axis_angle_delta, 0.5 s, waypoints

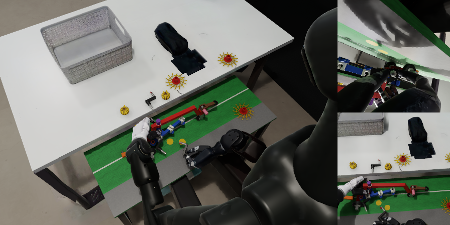R 325 81 -83, 76 39 -52, -59 74 -31, 13, tips 0 92 166, -1 128 182, -14 93 121, -32 100 124, -51 106 119. L 463 137 -30, -2 -72 -70, 100 -3 0, 20, tips -3 102 162, -4 146 168, 12 111 112, 28 109 113, 48 110 110. Camera -14 345 882, 48 -26 -84, -47 -88 0

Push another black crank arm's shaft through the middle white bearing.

right position: 2.7 -1.1 2.2; rotation: -0.74 -0.64 0.20 35.2; gripper: 0.0; thumb: 0.0 0.0 0.0; index: 0.0 0.0 0.0
left position: 0.0 0.0 0.0; gripper: 0.0; thumb: 0.0 0.0 0.0; index: 0.0 0.0 0.0; middle: 0.0 0.0 0.0; ring: 0.0 0.0 0.0; little: 0.0 0.0 0.0
